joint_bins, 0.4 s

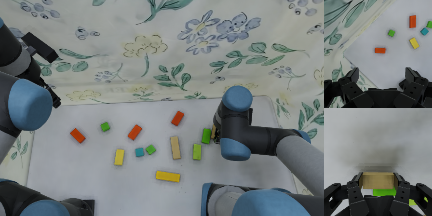R joints -189 -98 152 -145 -90 97, 286 -220 41, 0 0 -100, -96 27 0, 53. L joints -204 -116 116 -89 -91 17, 329 308 319, -3 -1 -100, -65 -76 3, 85. Camera 9 -10 931, 40 0 -92, -5 -100 -2

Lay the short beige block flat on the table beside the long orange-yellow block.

131 128 128 128 128 130 41 128 128 128 128 128 128 255
